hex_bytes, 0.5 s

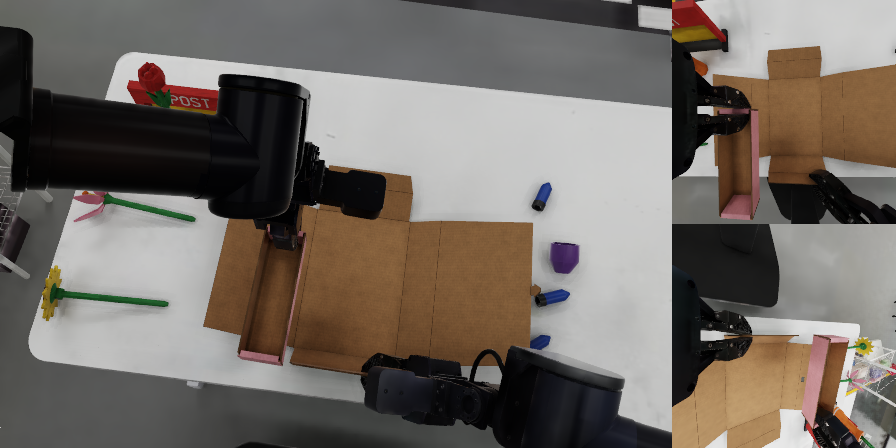R 54 870 107, -51 82 25, 14 -20 97, 4. L -67 794 300, -1 100 0, -16 0 -99, 8. Camera 926, 0 93 37, 100 0 0

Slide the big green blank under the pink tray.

8FA61881C8FD7F88D0FFF800800800800800800FFF
